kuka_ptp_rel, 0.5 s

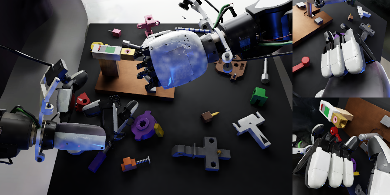R joints -22 -86 95 -95 60 -49, 489 18 68, 21 22 -95, 38 -92 -13, 16, tips 40 93 66, 43 51 71, 23 74 5, 38 72 -9, 49 71 -26. L joints 59 -65 80 63 -59 141, 432 119 65, 87 -27 -41, -43 -84 -34, 94, tips 27 -133 76, 28 -11 81, 17 -76 7, 31 -76 -4, 42 -80 -24. Camera 138 46 463, 56 0 -83, -4 -100 -3

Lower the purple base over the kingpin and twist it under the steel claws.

R: PTP_REL {A1 0.32, A2 0.03, A3 0.01, A4 -0.17, A5 0.12, A6 0.25}
R: GRIP(21.9)
L: GRIP(92.6)
